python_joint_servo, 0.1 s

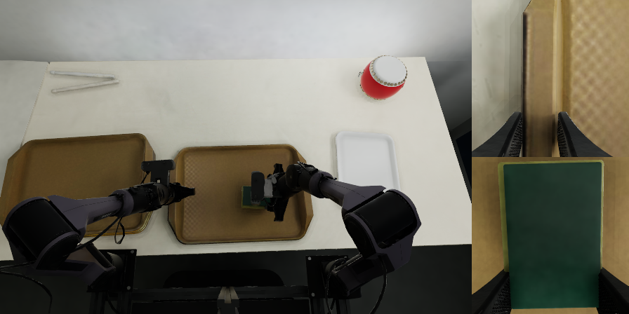R joints 22 101 -39 29 29 -84, 212 -128 40, 1 24 -97, 100 -1 0, 56. L joints -43 92 -27 40 15 -83, 220 165 38, 33 -7 -94, 8 -99 10, 27. Camera -12 -13 942, 36 -1 -93, 3 -100 2
right.servo_j([0.386, 1.756, -0.674, 0.508, 0.502, -1.472])
right.gripper.move(0.056)
left.servo_j([-0.745, 1.597, -0.475, 0.705, 0.270, -1.441])
left.gripper.move(0.027)

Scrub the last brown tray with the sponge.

right.servo_j([0.267, 1.823, -0.769, 0.486, 0.554, -1.536])
right.gripper.move(0.015)
left.gripper.move(0.000)
